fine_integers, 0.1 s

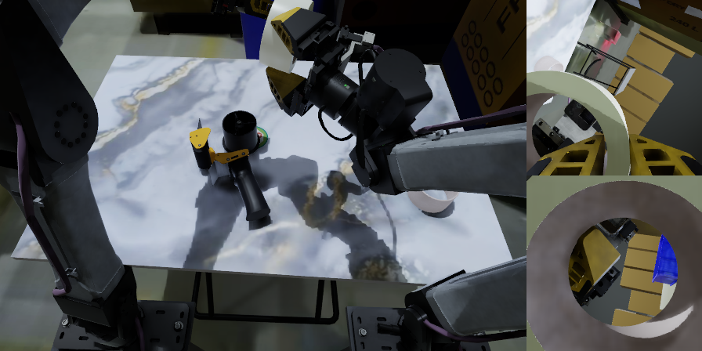R 339 -1 284, 63 75 20, 22 8 -97, 92. L 399 -3 330, 10 -92 -39, 48 -30 82, 15. Camera -76 4 565, 56 2 -83, 3 -100 -1
33911,-90,28357,-13443,4001,-6803,9158,39910,-284,32992,18953,5577,-2319,1530

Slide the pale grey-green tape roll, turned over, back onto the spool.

34008,-202,28633,-13359,3970,-6939,8652,39597,-199,33498,18952,5635,-2242,0
